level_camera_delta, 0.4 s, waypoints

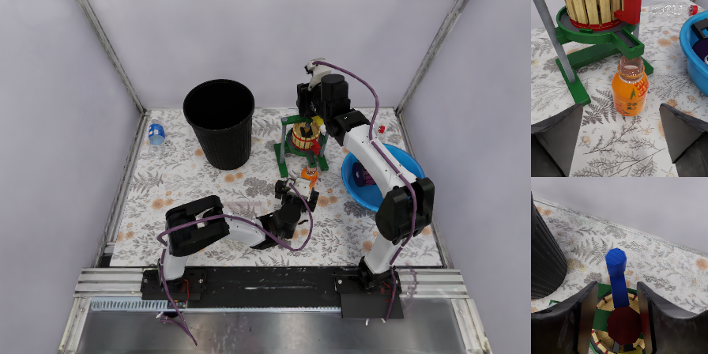R 119 651 671, -34 33 88, 93 -1 36, 43. L 107 820 457, 33 4 94, 94 1 -33, 80. Camera 961, -1 86 51, 100 1 0

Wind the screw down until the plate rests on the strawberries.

R525461434511500505519 L466431519494513504492
